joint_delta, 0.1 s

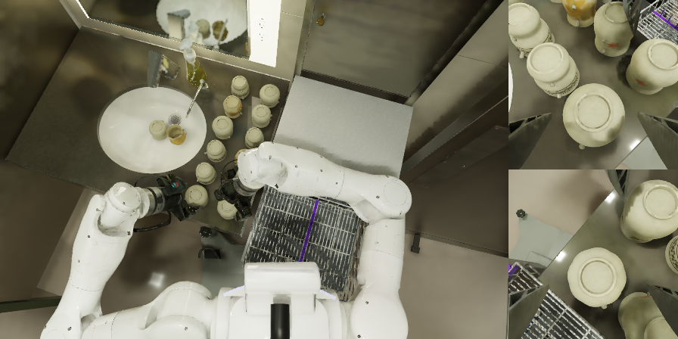R joints -9 -75 12 -97 13 56 78, 310 136 93, -14 33 -93, 92 40 1, 85. L joints 131 -22 -140 -126 -24 52 -71, 329 262 85, 30 -43 -85, -83 -56 -1, 86. Camera 80 46 1135, 31 2 -95, 3 -100 -1

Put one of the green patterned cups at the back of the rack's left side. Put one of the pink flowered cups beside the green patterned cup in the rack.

R510487487507502504497500 L507518490506503513485500
